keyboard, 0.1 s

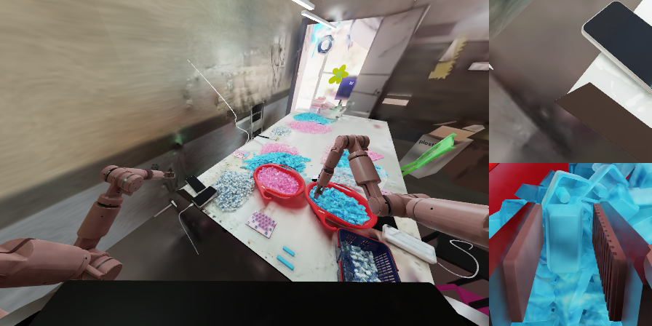R 397 601 498, 0 100 0, 47 0 88, 24. L -441 524 573, -2 69 73, 100 0 2, 81. Base. Camera 704, 0 61 80, 100 0 0

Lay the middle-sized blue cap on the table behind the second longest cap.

R> x12
